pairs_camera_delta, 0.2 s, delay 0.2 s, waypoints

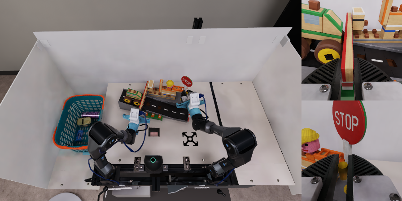R 214 -49 1028, -14 -71 69, 99 -14 6, 14. L -64 48 1075, 23 -64 74, 97 18 -14, 16. Camera 1006, -2 -56 -83

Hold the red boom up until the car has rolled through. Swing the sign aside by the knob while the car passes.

R: position x=+34 y=-12 z=+7 rotation rx=-0.5 ry=-7.5 rz=-12.0 grip=-4 | L: position x=+0 y=+0 z=+0 rotation rx=+0.0 ry=-0.3 rz=-0.3 grip=-3
